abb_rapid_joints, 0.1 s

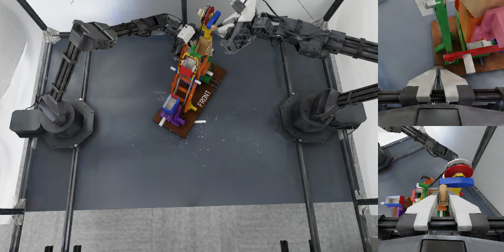R joints -26 -23 28 -16 27 19, 189 -108 318, 45 72 -53, 85 -53 0, 14. L joints 44 49 -20 -56 60 119, 296 -48 21, -36 -67 -65, -77 61 -20, 1. Camera -319 -13 968, 30 1 -95, -2 -100 -1
T_ROB_R: MoveAbsJ [-26.1,-22.7,27.8,-15.9,26.8,18.9], vmax, fine, tool0;
T_ROB_R: g_MoveTo 13.7;
T_ROB_L: MoveAbsJ [44.2,49.1,-19.8,-55.9,59.6,119.4], vmax, fine, tool0;
T_ROB_L: g_MoveTo 1.1;

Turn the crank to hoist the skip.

T_ROB_R: MoveAbsJ [-27.8,-24.0,26.3,-13.3,27.5,15.7], vmax, fine, tool0;
T_ROB_R: g_MoveTo 0.0;
T_ROB_L: MoveAbsJ [44.2,50.2,-19.5,-55.1,59.4,119.2], vmax, fine, tool0;
T_ROB_L: g_MoveTo 0.9;
